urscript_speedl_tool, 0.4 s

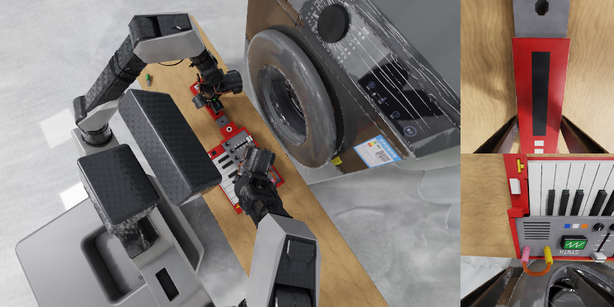R 115 700 98, 39 88 28, -58 0 82, 69. L -91 798 406, -17 96 23, -82 0 -57, 43. Camera 1167, 0 97 23, 100 0 0

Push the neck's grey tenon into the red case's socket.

speedl(in_tool([0.000, 0.000, 0.000, 0.00, 0.00, 0.00]), a=5) # right
rq_move(55) # right
speedl(in_tool([-0.037, 0.000, 0.012, 0.00, 0.00, 0.01]), a=5) # left
rq_move(172) # left
